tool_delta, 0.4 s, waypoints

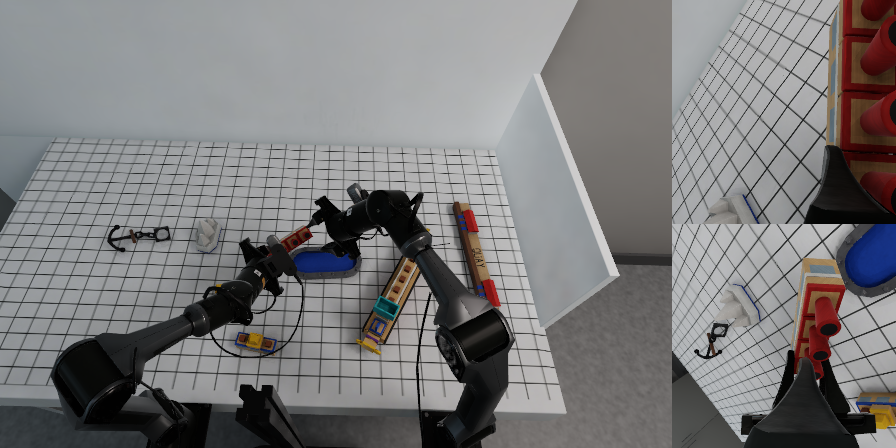R -24 756 463, -57 78 26, 53 59 -62, 54. L -137 845 459, 19 60 77, 53 60 -60, 31. Camera 988, 1 84 54, 100 -2 0

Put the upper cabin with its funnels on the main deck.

R487500525500494501499 L500505501499500500488
